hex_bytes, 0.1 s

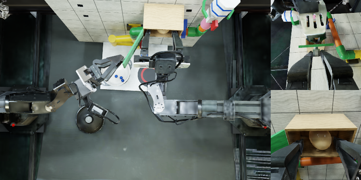R 66 611 225, 2 1 100, 100 0 -2, 55. L -49 604 141, 86 0 50, 0 100 0, 14. Camera 949, -1 100 9, 100 1 0

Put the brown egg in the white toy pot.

8098058218008008002CD800800800800800800E57
